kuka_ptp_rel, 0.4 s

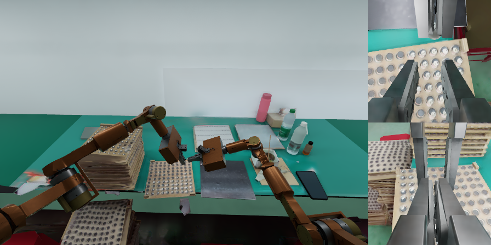R joints 155 -90 -78 -45 64 82 -80, 738 -28 174, 7 90 -42, 100 -7 0, 0. L joints 5 95 -51 -40 -66 80 49, 743 8 161, -3 -47 -88, -100 8 0, 14. Base. Camera 158 0 742, 84 0 -54, 1 -100 0

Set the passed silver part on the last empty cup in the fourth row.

R: PTP_REL {A1 0.27, A2 -0.14, A3 -0.06, A4 0.43, A5 -0.08, A6 -0.27, A7 -0.01}
L: PTP_REL {A1 -0.11, A2 0.07, A3 0.00, A4 0.34, A5 -0.06, A6 0.00, A7 -0.39}
L: GRIP(5.0)
